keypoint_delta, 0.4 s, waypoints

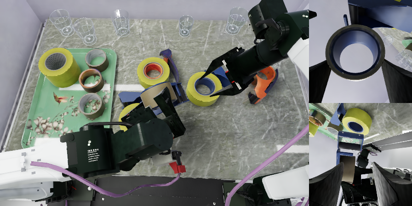R 144 491 268, -49 87 6, 51 34 -79, 50. L -5 481 216, 44 56 70, -70 70 -12, 84. Camera 731, -1 92 40, 100 2 0

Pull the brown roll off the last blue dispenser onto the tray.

R571513474555522529591514577 L562485480566495464488498502
